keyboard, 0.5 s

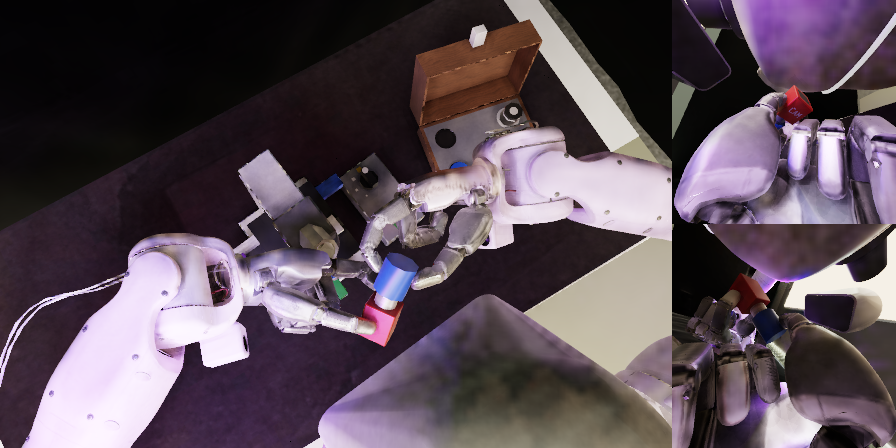R 67 566 64, -44 -6 -90, 89 -17 -42, 33, tips -57 -74 198, -52 -113 197, -28 -76 100, -9 -79 93, 10 -87 83. L 40 603 18, 82 0 -57, 35 78 51, 34, tips -51 75 197, -50 119 198, -23 75 103, -3 77 97, 16 85 87. Camera 952, 0 98 20, 100 0 0

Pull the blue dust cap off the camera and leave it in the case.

R> d5 r12 w15 x13 L> w1 x15
